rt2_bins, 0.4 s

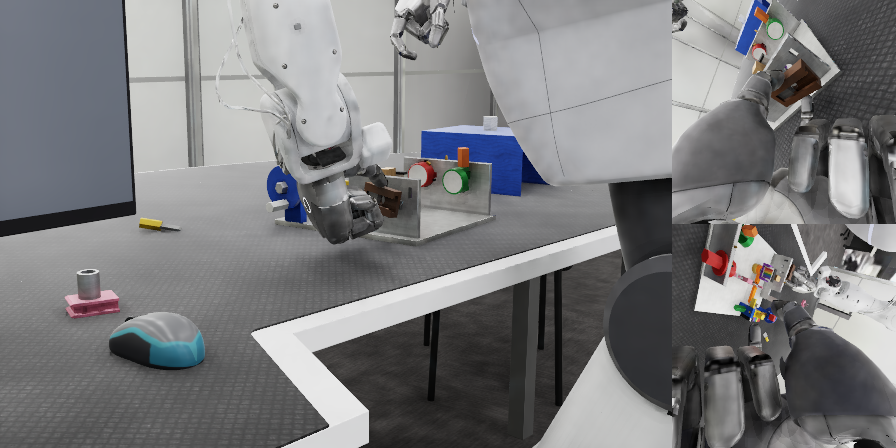R 460 -213 266, -51 41 -76, -86 -15 49, 30, tips -52 -77 196, -49 -115 196, -28 -79 94, -8 -80 88, 11 -86 81. L 296 97 67, -8 -98 -15, 11 15 -98, 33, tips -50 79 191, -50 124 193, -26 85 90, -5 87 85, 13 92 75. Camera -397 926 251, 67 -72 -20, -73 -68 0

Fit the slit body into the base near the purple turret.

0 128 128 128 128 128 128 174 128 128 128 128 128 128 128 128 128 128 128 128 128 128 128 129 121 133 105 148 157 203 128 128 128 128 128 128 128 128 128 128 128 128 128 128 128
